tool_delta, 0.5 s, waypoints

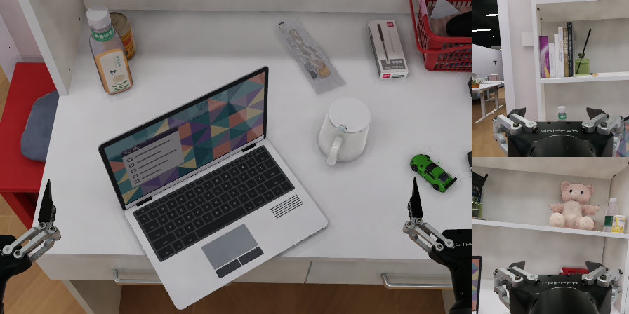R 292 684 375, 0 -8 100, 100 -9 -1, 102. L -279 625 339, 0 0 100, 100 4 0, 102. Camera 960, 0 86 51, 100 0 0

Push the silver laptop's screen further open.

R480452508510486499431 L480533510498495500431
